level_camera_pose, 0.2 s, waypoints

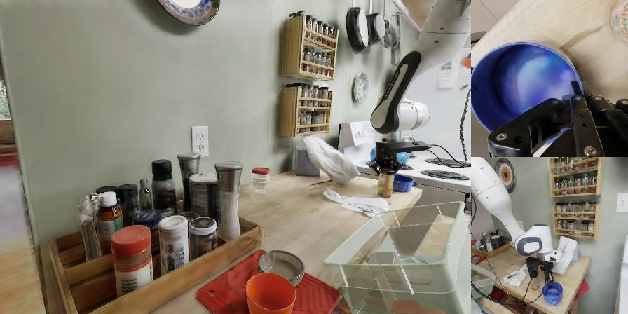R 614 279 900, 9 100 2, -100 9 -2, 4. Camera 310, 0 19 98, 100 -1 0
R653570475509600502400509498004

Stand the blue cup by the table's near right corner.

R653570476509600502400509498000
